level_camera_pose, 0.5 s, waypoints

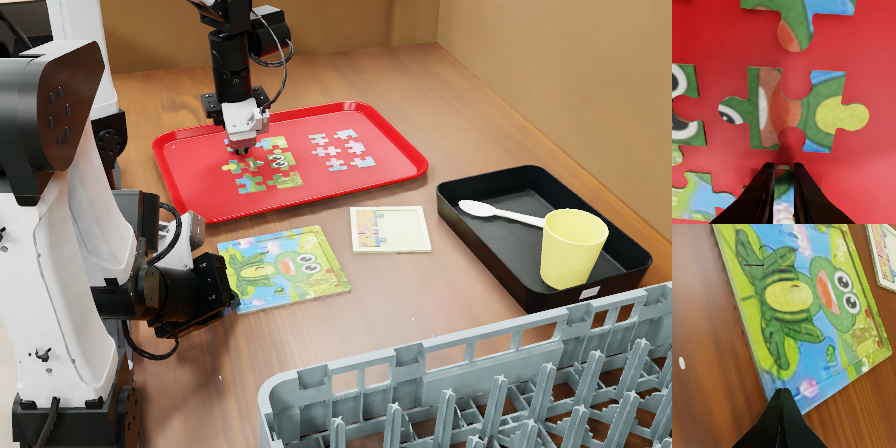R -127 552 621, 49 62 62, 82 -57 -8, 0. L -160 544 995, 2 100 2, -94 3 -33, 12. Camera 570, 0 58 82, 100 0 0
R468638405549562562582443492000 L460636499502600502406503467012

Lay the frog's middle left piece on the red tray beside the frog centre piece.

R468640404547564560583444495000 L460637499501600501405501468007
